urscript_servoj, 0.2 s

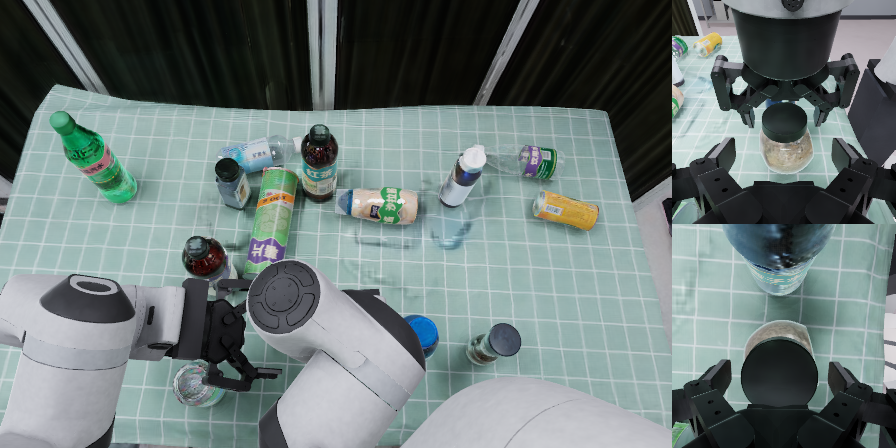R joints 19 3 20 -151 -17 147 96, 319 -7 90, 1 -18 -98, -100 -5 0, 85. L joints -19 -2 20 -162 -79 119 112, 319 75 139, 2 -87 -50, -100 -2 0, 85. Camera 218 15 844, 37 -2 -93, 4 -100 4
servoj([0.3346, 0.0575, 0.3492, -2.6311, -0.2903, 2.5574, 1.6720]) # right
rq_move(0) # right
servoj([-0.3319, -0.0343, 0.3448, -2.8254, -1.3714, 2.0706, 1.9525]) # left
rq_move(0) # left

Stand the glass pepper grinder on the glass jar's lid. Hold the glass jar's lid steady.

servoj([0.3357, 0.0344, 0.3509, -2.6337, -0.2669, 2.5400, 1.6514]) # right
